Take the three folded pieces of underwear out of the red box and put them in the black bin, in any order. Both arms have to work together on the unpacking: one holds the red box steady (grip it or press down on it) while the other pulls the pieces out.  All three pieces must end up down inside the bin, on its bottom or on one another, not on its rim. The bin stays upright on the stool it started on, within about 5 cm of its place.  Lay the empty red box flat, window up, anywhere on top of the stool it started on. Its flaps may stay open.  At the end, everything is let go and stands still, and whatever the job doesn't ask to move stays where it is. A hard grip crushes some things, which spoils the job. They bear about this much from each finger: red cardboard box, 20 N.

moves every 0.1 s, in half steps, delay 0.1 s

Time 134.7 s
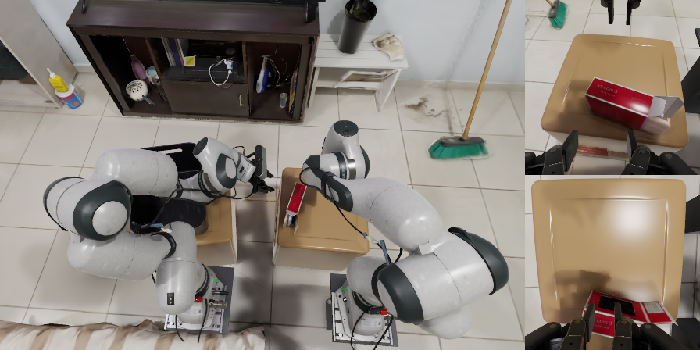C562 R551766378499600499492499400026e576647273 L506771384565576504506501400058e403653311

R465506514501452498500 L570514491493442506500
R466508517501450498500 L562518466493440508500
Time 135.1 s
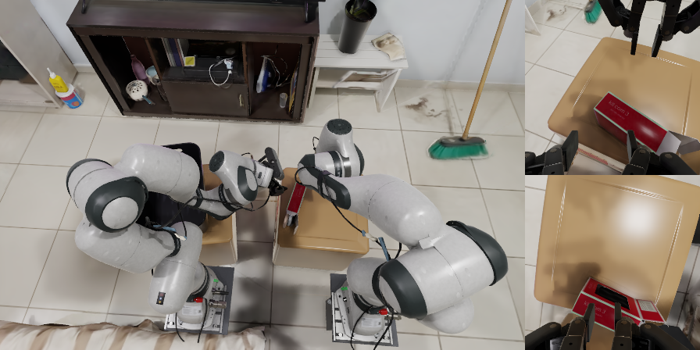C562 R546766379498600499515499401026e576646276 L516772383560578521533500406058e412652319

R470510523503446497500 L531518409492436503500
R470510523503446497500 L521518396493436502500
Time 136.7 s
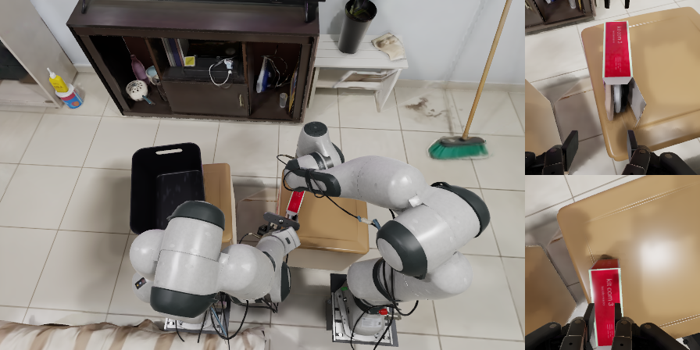C562 R532779384499600498592500461026e577646296 L512787342518581555594503465058e461651283

R502524505505490498500 L503506493495496496500
R504512506506494496500 L502506494495496496500
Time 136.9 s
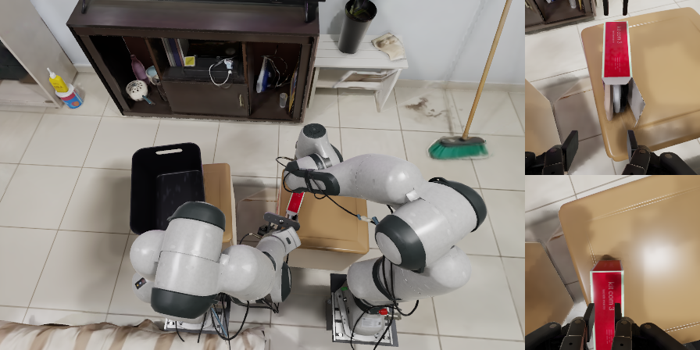C562 R532781384498600497593500464026e577647299 L513787342518581555594502466058e461651283

R504504506506494496500 L501504496
R504500506506496496500
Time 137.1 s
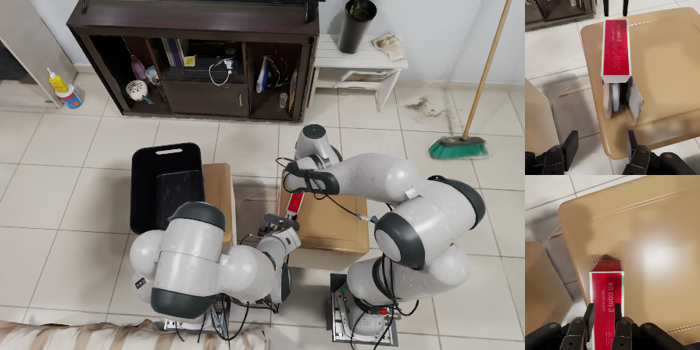C562 R532782384499600497594500465026e577647300 L513787341519582555594501467058e462651283

R502500505506496496500
R503500503505498498500
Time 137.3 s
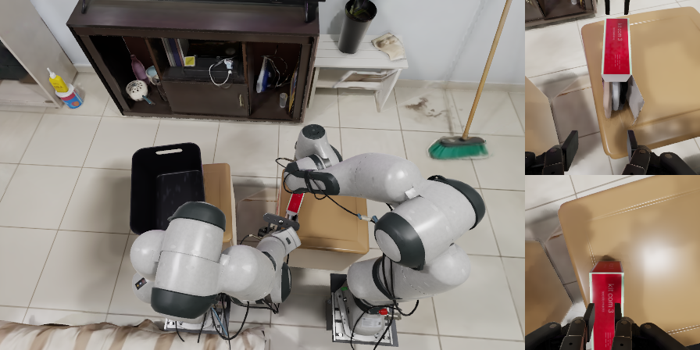C562 R532782385499600498594500466026e577647300 L513788341518582554595500468058e462651283

hold
hold
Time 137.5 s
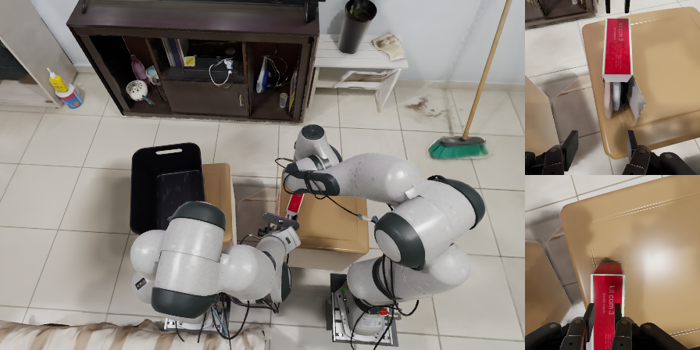C562 R532782385500600499595500467026e577647300 L512788342518582554595500468058e462651283

R503502497
hold
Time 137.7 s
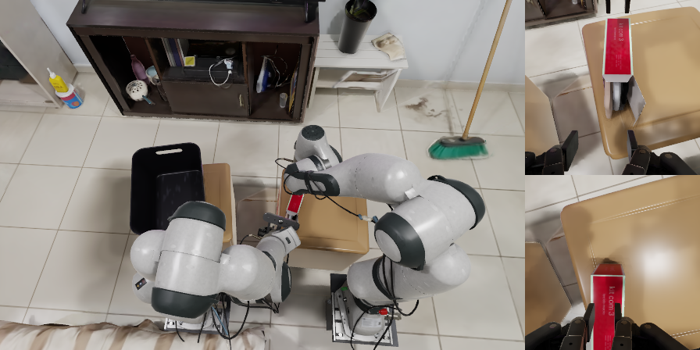C562 R532782385500600499595500468026e577647300 L512788342518582554595500468058e462651283

hold
hold
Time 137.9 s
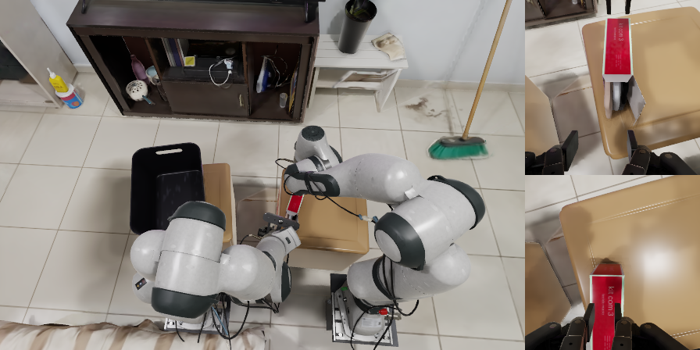C562 R532783385500600500594500467026e577647300 L513788342518582554595500468058e462651283

hold
hold
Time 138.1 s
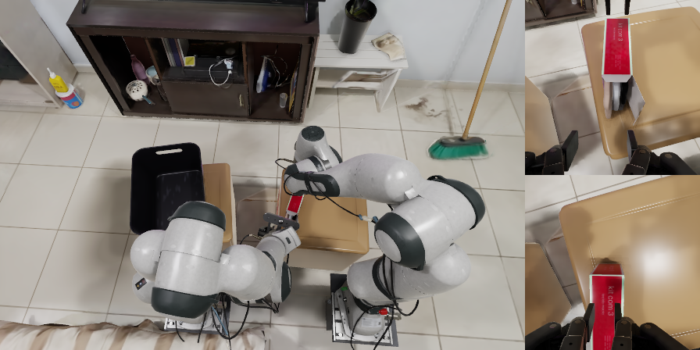C562 R532783385500600500594500467026e577647300 L513788342518582554595500468058e462651283

hold
hold
